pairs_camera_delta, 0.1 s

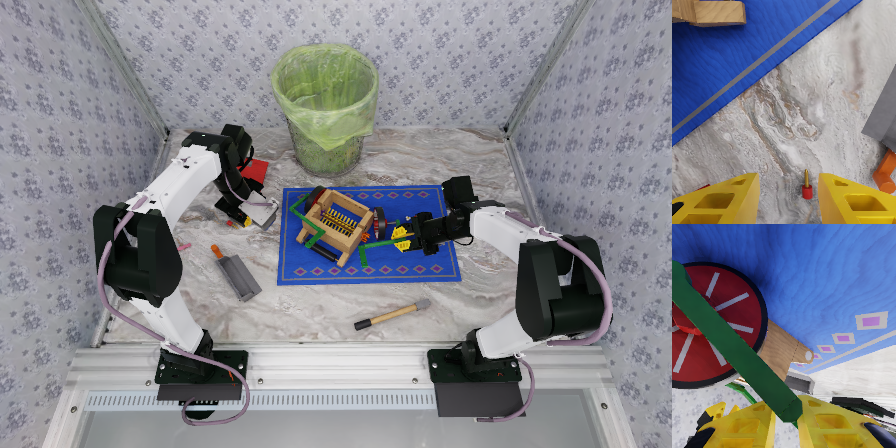R 155 41 856, -72 24 65, 17 97 -17, 10. L -206 -22 848, 15 50 86, -57 75 -34, 28. Camera 853, -1 -50 -87

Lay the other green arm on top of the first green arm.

R: position x=+0 y=-5 z=+0 rotation rx=+1.3 ry=-0.2 rz=+0.0 grip=-10 | L: position x=+51 y=-26 z=-5 rotation rx=+9.6 ry=+11.0 rz=-1.6 grip=+1
